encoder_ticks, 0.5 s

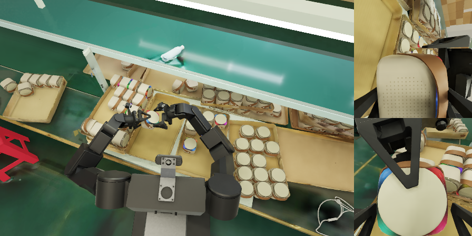R joints -49 8 45 -77 -60 49 55, 436 114 295, -7 89 -45, 100 8 1, 99. L joints 28 -45 -22 115 116 43 -47, 426 165 292, 39 -79 -48, 5 -50 86, 72. Camera -130 -40 1279, 50 3 -86, 6 -100 0
1493,2143,2555,1168,1364,2601,2673,99,2362,1539,1792,3353,3368,2538,1508,72

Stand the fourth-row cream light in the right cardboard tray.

1499,2135,2562,1174,1374,2597,2673,100,2362,1539,1792,3353,3368,2538,1508,31
